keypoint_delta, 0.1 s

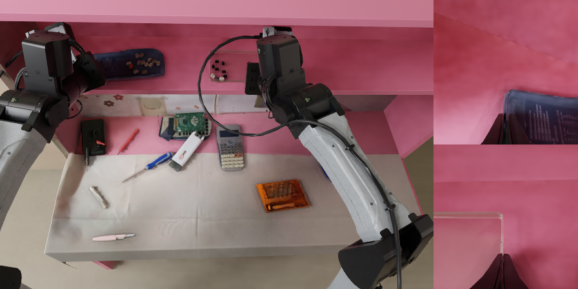R 133 524 495, -1 51 86, 100 0 1, 2. L -254 526 486, 0 49 87, 93 -33 19, 5. Camera 858, 4 87 49, 100 -5 0

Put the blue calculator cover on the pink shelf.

R498512505488508495514507495 L500512502512505497489512492
